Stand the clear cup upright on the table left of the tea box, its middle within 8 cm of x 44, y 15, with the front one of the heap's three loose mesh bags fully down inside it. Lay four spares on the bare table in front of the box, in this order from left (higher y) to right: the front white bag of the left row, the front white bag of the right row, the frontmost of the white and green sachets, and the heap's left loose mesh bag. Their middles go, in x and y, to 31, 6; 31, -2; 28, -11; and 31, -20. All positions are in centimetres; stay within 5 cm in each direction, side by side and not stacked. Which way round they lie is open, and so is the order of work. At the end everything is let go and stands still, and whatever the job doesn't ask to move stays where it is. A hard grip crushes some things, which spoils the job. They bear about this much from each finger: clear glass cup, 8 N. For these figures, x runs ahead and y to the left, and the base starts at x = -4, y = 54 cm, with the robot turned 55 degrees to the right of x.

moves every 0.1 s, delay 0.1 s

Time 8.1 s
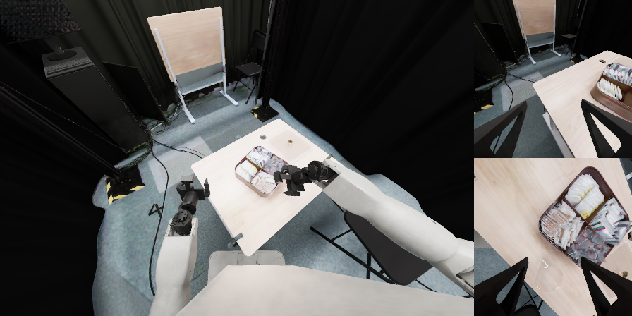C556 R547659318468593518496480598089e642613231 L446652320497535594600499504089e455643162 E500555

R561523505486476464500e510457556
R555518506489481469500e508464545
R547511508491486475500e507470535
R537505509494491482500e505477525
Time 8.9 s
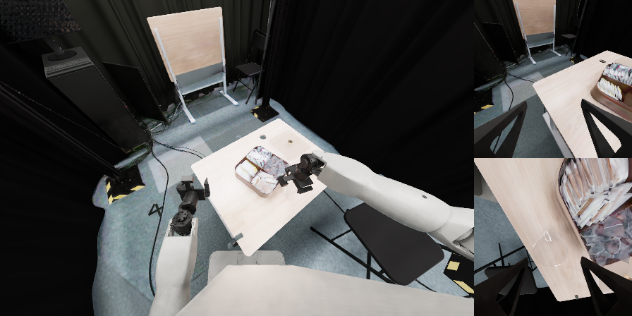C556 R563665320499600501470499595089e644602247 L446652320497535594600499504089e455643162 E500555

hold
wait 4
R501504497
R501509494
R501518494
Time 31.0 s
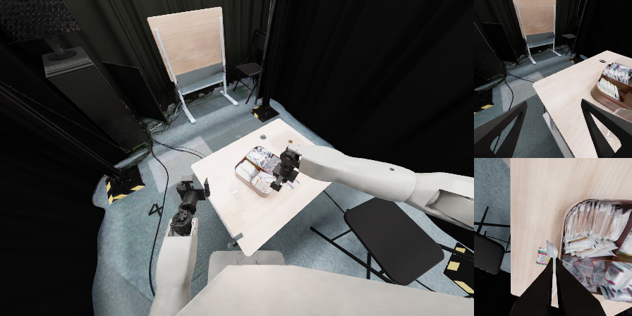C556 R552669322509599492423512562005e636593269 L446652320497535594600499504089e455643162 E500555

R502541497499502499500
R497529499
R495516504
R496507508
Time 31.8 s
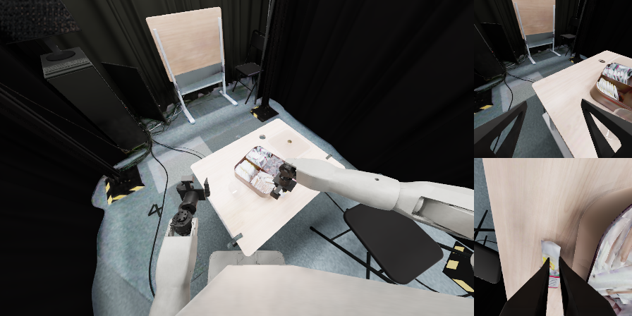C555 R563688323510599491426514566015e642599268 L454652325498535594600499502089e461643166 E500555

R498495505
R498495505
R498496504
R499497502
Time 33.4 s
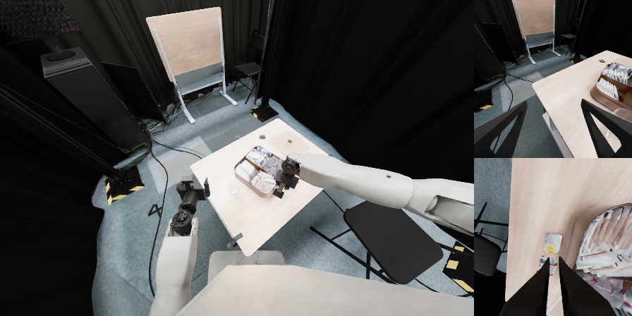C555 R561675323509599492417512555017e644594270 L454652325498535594600499502089e461643167 E500555

R463463519503482504506
R446478523502482504500
R433490526501483504500
R430496526501483504500
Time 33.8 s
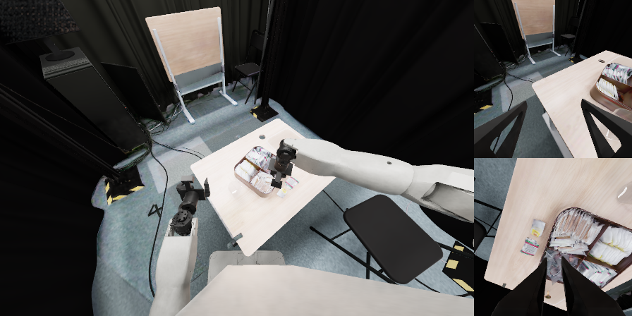C555 R547660332505600498406505534024e638591278 L454652325498535594600499502089e461643167 E500555

R432498526501483504500
R432498527501483503500e446500537
R444503523502487503500e454499529
R454508519502489503500e461501521
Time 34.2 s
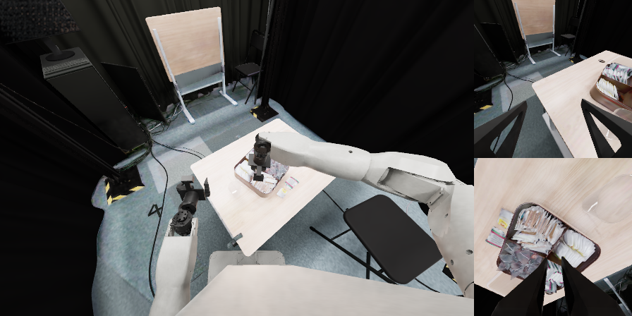C555 R524661340502600499401502513024e620593291 L454652325498535594600499502089e461643166 E500555

R475518510501494501500
R493528502
R502529498
R502525497
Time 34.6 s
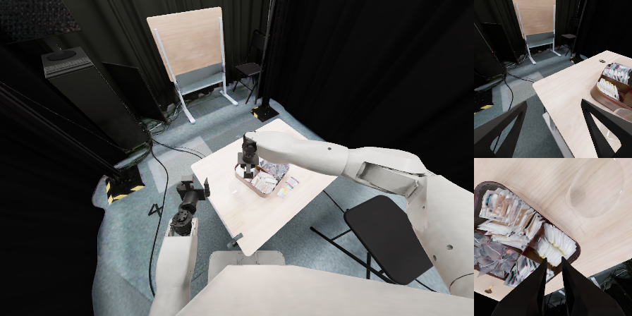C555 R514666345500600501400500506024e610595296 L454652325498535594600499502089e461643167 E500555

R500518499
R499515499
R499508499
R500504499e499506497
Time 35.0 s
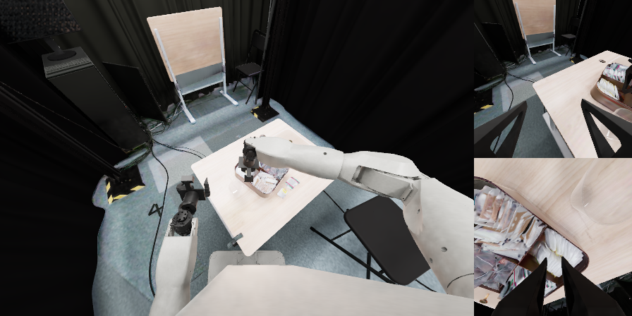C555 R515673345500600501400500506024e610598294 L454652325498535594600499502089e461643167 E500555

R500502499e500505497
R500503498
R501502499
R501502499
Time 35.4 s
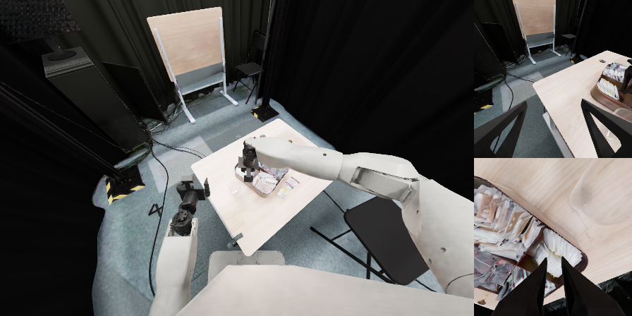C555 R515673345499600501400499506024e609599294 L454652325498535594600499502089e461643167 E500555

hold
R501507499
R502513499
R502522498
R501528497
R501524497
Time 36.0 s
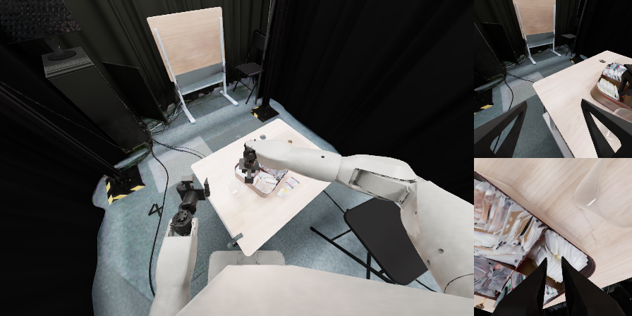C555 R516679345500600501400500506024e609600293 L454652325498535594600499502089e461643167 E500555

R501517497
R501510499e499510494
R501509499e499509494
R500506499
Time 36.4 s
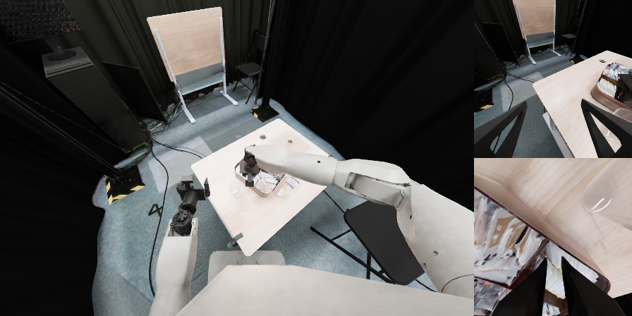C555 R517685345500600501400500506024e608604291 L454652325498535594600499502089e461643167 E500555

R501504498
R500503498499500500495
R500504499500500500495
R499504499500500501492
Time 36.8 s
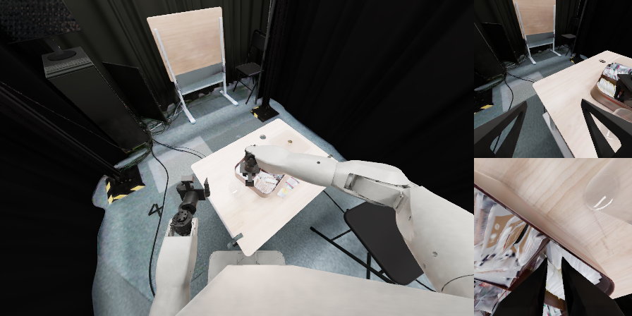C555 R517686345500600501400500506021e608605290 L454652325498535594600499502089e461643167 E500555

R498502498500500501495
R499501498499500500493
R500501499500500500494
R499501499500500500495
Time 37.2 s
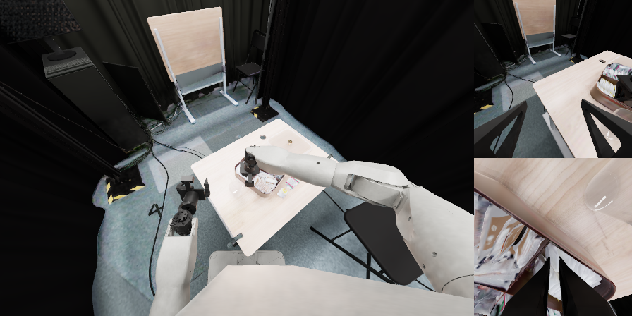C555 R517687345500600501400500506013e608605290 L454652325498535594600499502089e461643167 E500555

R499501498500500500495
R499501499500500500495
R500501499500500500495
R500501499500500500506
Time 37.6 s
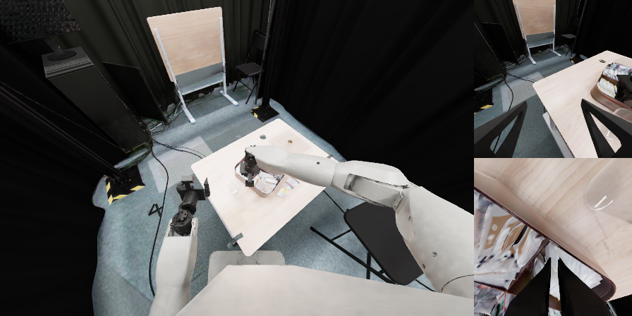C555 R517687345500600501400500506010e608605290 L454652325498535594600499502089e461643167 E500555

hold
hold
R501496501
R503490503
R504478504
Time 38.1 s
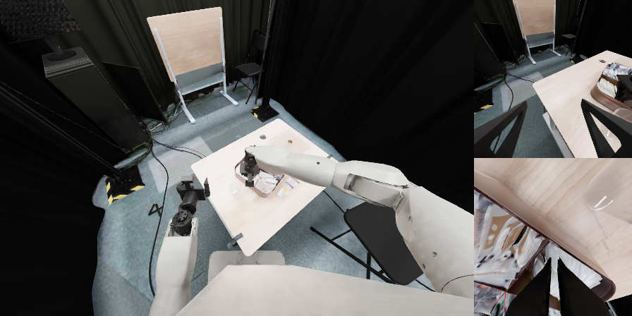C555 R517687345500600501400500506010e608604290 L454652325498535594600499502089e461643167 E500555

R501467504
R501453504
R502440507501501500506
R507447500501505500500
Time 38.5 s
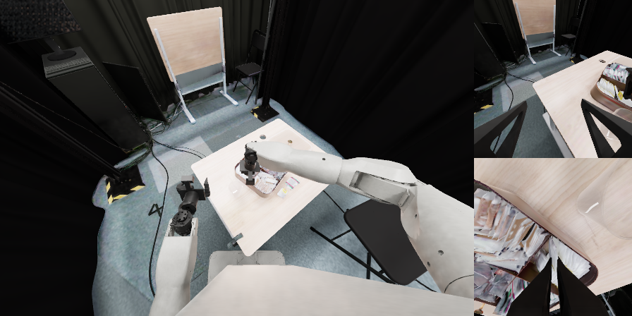C555 R517676343500600498400500506008e611601291 L454652325498535594600499502089e461643167 E500555

R511462492501510499500
R521482474499520497500
R528497457497527496500
R532501449497531496500
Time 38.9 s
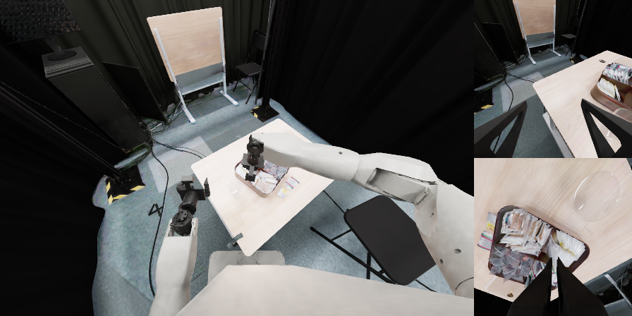C555 R521662337501600499404501527007e618597290 L454652325498535594600499502089e461643167 E500555

R534501448497531496500e536498476
R532503452497531496500e533495478
R530502458497531495500
R522508470498527496500
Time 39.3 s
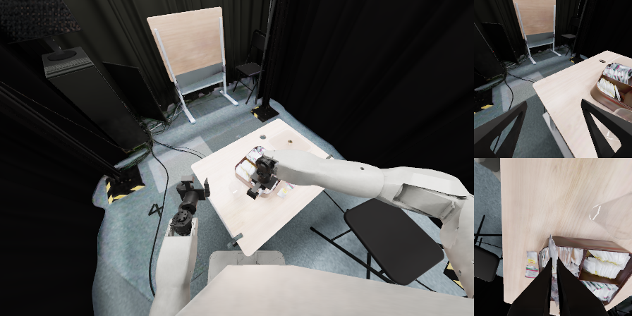C555 R532665316505600492426509566007e630599281 L454652325498535594600499502089e461643167 E500555

R517516476498522497500
R512532483498519498500e507509487
R508543489498518498500e501514487
R506538495498513498500
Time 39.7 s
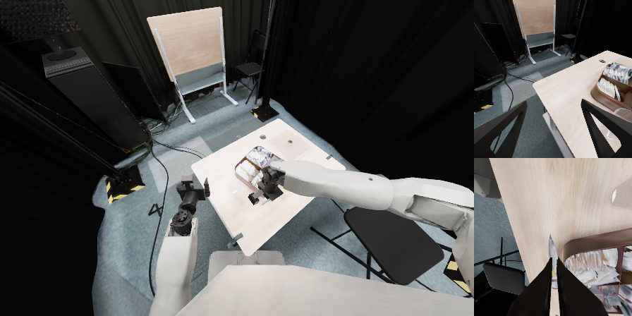C555 R538674307506599488451513586007e635602274 L454652325498535594600499502089e461643166 E500555

R502529500499509499500
R499518501499505499500
R498510503
R498503505501500500514
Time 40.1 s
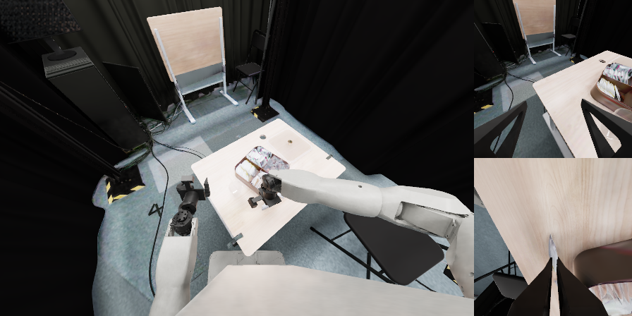C555 R540686305507599485461517591007e633607270 L454652325498535594600499502089e461643166 E500555

R499499504501500501511
R500497504501500501506
R501497503
R501497503
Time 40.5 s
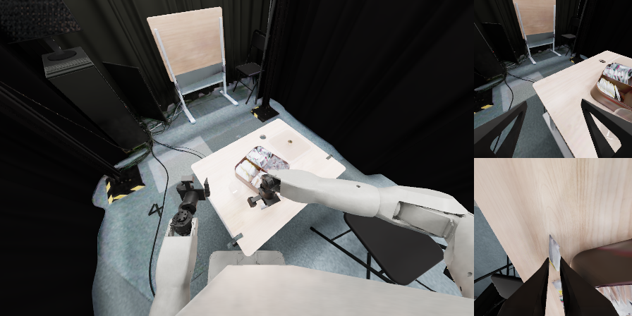C555 R539687306506599486461515591018e633607270 L454652325498535594600499502089e461643166 E500555

R500497504
R500498503
R500498501
hold
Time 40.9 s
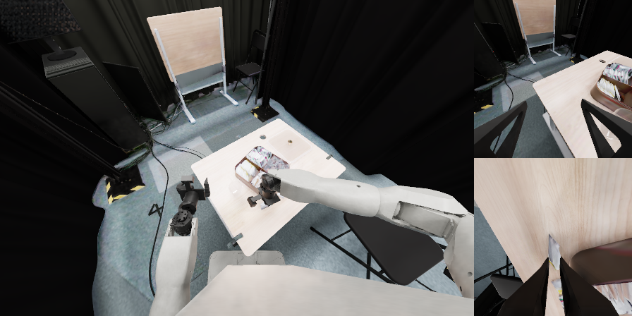C555 R539686307506599486461515591018e633607271 L454652325498535594600499502089e461643166 E500555

hold
R500492501500497500500
R500485501500494500500
R501466502502487502500
R501451504503481503500
R506447516503476503517
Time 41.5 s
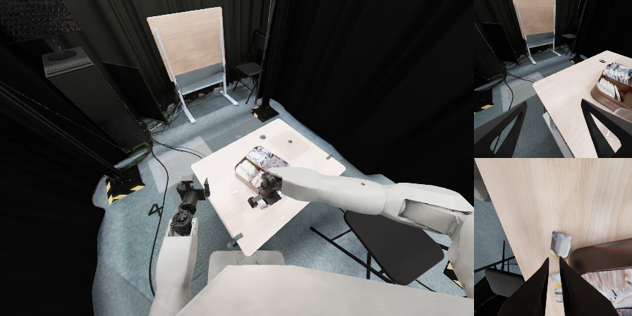C555 R538678306505599487449514585018e634603272 L454652325498535594600499502089e461643166 E500555

R509451530505474503517
R516468548505473503510
R522481561504473503500
R525491569503475503500e502476513
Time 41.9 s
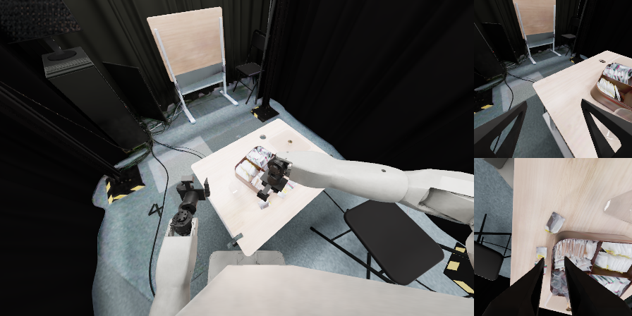C555 R542662318504600494419507558034e638592277 L454652325498535594600499502089e461643167 E500555

R525494571503476503500e499479513
R521494562504479503500
R516495551503482502500
R508504530502489501500
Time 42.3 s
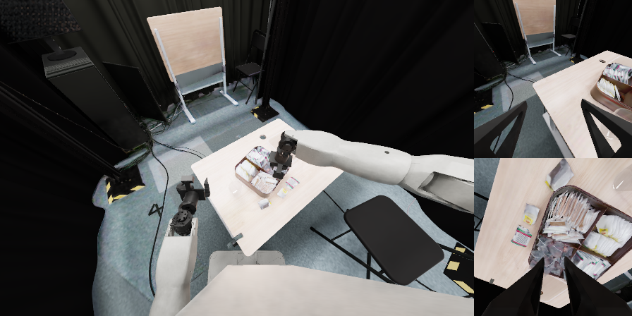C555 R552660343501600499404501528034e639585281 L454652325498535594600499502089e461643167 E500555

R502512516501495501500
R500519503
R499521498
R499519498
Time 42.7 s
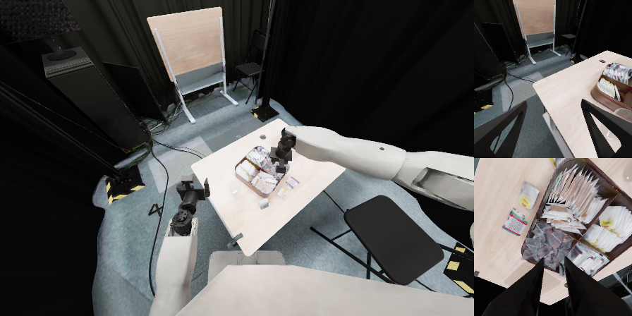C555 R554663350500600501402499521034e637585283 L454652325498535594600499502089e461643167 E500555

R499516499
R499509499
R499504499
R499502499
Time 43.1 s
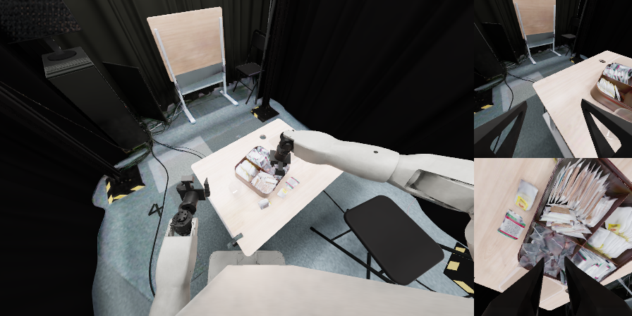C555 R554668350500600501402500521034e636587283 L454652325498535594600499502089e461643167 E500555

hold
hold
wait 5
R500506500
R499512500
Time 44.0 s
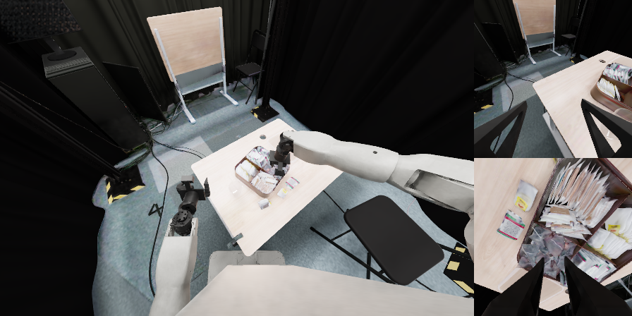C555 R554669350500600501402500521034e636588283 L454652325498535594600499502089e461643167 E500555

R499522499
R499528498
R499523498
R500516498e495514496
